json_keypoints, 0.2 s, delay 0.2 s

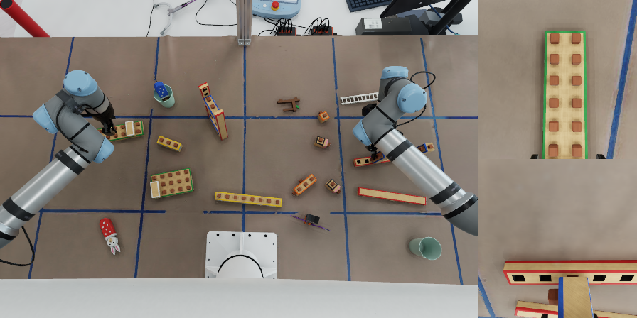R 412 -520 71, -70 -11 -70, 15 -99 0, 43. L 529 503 95, -3 14 -99, 98 20 -1, 57. Camera 143 -10 1103, 24 2 -97, 1 -100 -2
{"right": {"points": [496.5, -506.8, 155.4, 407.4, -488.5, 70.9, 417.2, -551.0, 70.9]}, "left": {"points": [532.8, 486.7, 213.6, 566.6, 510.9, 94.6, 491.0, 495.6, 95.1]}}

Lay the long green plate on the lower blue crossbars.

{"right": {"points": [496.6, -507.7, 149.5, 410.6, -509.1, 65.0, 414.2, -532.5, 65.0]}, "left": {"points": [530.4, 502.4, 188.5, 564.6, 525.6, 69.4, 488.4, 510.6, 69.8]}}
